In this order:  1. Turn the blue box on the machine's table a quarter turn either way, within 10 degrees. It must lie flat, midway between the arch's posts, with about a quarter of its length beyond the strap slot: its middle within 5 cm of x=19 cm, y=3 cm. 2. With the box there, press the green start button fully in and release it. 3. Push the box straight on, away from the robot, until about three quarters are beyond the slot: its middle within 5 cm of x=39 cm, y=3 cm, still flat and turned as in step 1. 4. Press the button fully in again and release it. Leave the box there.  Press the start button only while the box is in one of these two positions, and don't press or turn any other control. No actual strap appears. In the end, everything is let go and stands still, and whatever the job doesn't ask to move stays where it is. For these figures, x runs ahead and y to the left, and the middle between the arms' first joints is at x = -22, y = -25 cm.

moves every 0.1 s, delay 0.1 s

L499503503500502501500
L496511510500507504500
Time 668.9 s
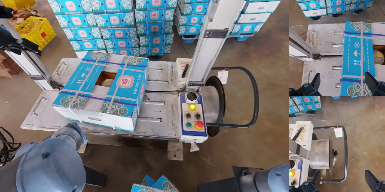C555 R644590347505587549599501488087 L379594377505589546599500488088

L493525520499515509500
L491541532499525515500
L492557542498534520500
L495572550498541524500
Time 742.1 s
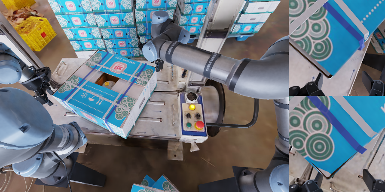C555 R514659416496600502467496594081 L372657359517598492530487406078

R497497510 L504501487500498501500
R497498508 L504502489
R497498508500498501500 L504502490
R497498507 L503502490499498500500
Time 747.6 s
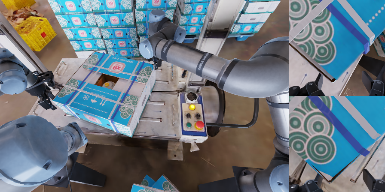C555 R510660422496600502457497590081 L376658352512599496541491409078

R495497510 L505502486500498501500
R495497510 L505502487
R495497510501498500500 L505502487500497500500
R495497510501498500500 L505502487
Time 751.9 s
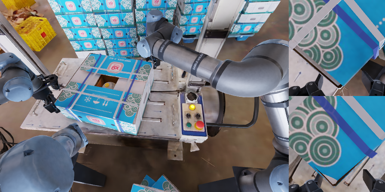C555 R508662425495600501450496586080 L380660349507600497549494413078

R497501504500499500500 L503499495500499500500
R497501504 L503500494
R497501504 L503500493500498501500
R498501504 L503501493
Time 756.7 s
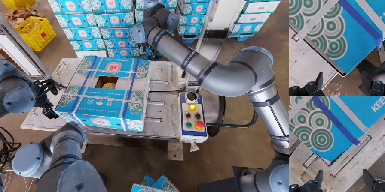C555 R504652436495600501440496580080 L381657340502600503560501420078

R501499500 L499500505
R501499500 L499500504
L499500504
R501499500 L498500504
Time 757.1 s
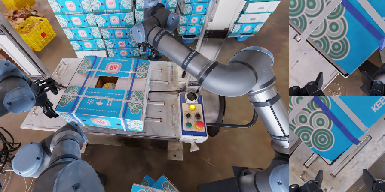C555 R504651436495600501440496580080 L380657341502600504560502420078

R500499500 L498500504501500501500
R500499499 L498500504
R500499499 L498500504
L499500503
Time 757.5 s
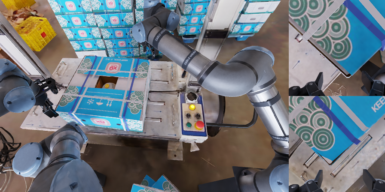C555 R505651435495600501440497580080 L380657342501600504560503420078

L500501502
hold
hold
hold
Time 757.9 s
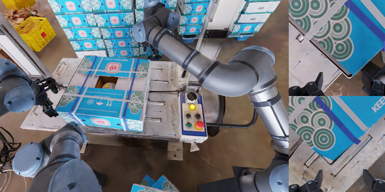C555 R505651435495600501440497580080 L379657343501600505560503420078

hold
R499500499
R498499496500501500500
R497497490500504500500
R496494482500507500500
R495492473500511500500
R495490464500515499500
R495489455500518499500
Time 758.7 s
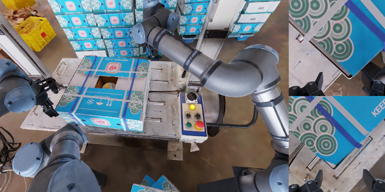C555 R503650431495600501444497583080 L380657343501600505560503420078

R496488446500521499500
R499489438500524499500
R503490431500526499500
R508492424500528499500
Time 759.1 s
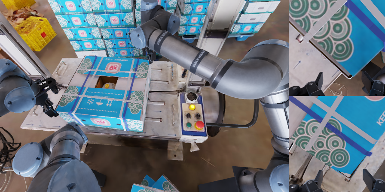C555 R502647421496600502456497590080 L380657343501600505560503420078

R514495418501530499500
R520498413501531499500
R527502409501533499500
R534506407501533500500
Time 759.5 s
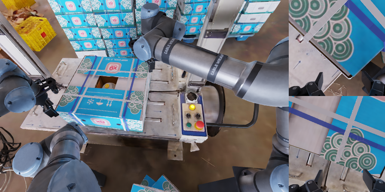C555 R503645400498600503482497598080 L380657343501600505560503420078

R541511405501534500500
R548516405502534500500
R554521406502534500500
R559525409502534500500
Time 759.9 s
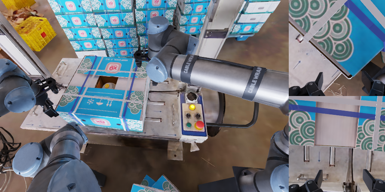C555 R511647377499600504510496599080 L380657343501600505560503420078

R563529413502533501500
R566532418502532501500
R568535423502531501500
R568537430502530501500
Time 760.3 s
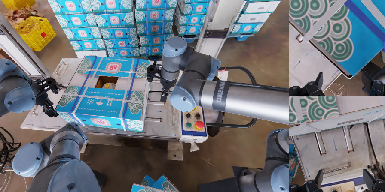C555 R525653355500600506537494593080 L380657343501600505560503420078

R566538436502528501500
R563538443502525501500
R558536451502523501500
R553533458502520501500
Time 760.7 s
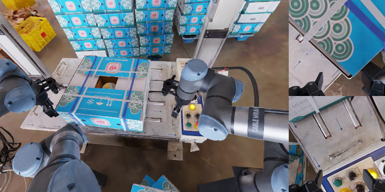C555 R538661340500600507556494583080 L380657343501600505560503420078

R545529466501517501500
R537524474501513501500
R526517482501509501500
R517511489501506500500
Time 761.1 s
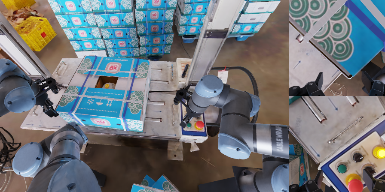C555 R551669329501600509570493572080 L380657343501600505560503420078

R510507494500503500500
R505504497
R503502499
hold
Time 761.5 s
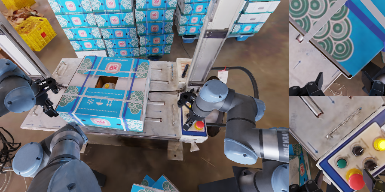C555 R554671327501600509572493569080 L380657343501600505560503420078

hold
hold
R501504501500500500460
R501508501500500500460
R501510501500500500460
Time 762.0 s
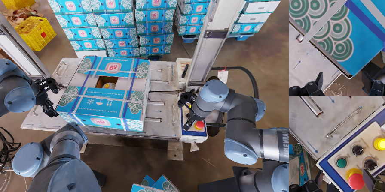C555 R554671327501600509572493569080 L380657343501600505560503420078

R501512501
R500513501500500499460
R500512501500500499460
R500511501500500500460
